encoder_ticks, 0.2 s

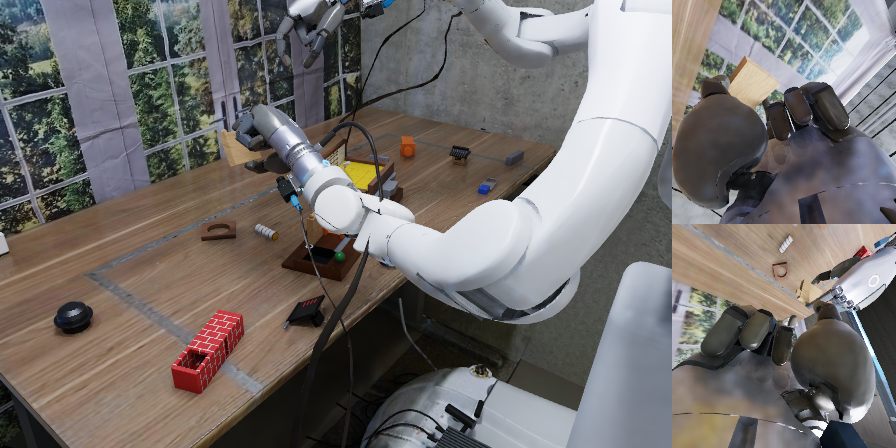R joints 0 -25 -48 -116 -26 -48 54, 571 101 355, -8 42 -90, -100 2 9, 32, tips -70 -139 229, -68 -182 230, -38 -144 129, -10 -143 128, 2 -156 117. L joints 54 51 37 -108 82 39 22, 605 234 221, 89 21 -41, 44 -8 90, 57, tips -71 131 224, -71 201 225, -30 148 125, -9 148 127, 6 160 114. Camera -58 863 550, 51 -71 -48, -81 -58 0
2045,1764,1497,724,1750,1497,2668,32,-70,-139,229,-68,-182,230,-38,-144,129,-10,-143,128,2,-156,117,2665,2623,2467,824,2976,2495,2301,57,-71,131,224,-71,201,225,-30,148,125,-9,148,127,6,160,114

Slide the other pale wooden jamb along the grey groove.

2059,1823,1461,785,1737,1488,2639,31,-70,-139,229,-68,-182,230,-38,-144,129,-10,-143,128,2,-156,117,2656,2635,2474,836,2998,2474,2348,42,-71,131,224,-71,201,225,-30,148,125,-9,148,127,6,160,114
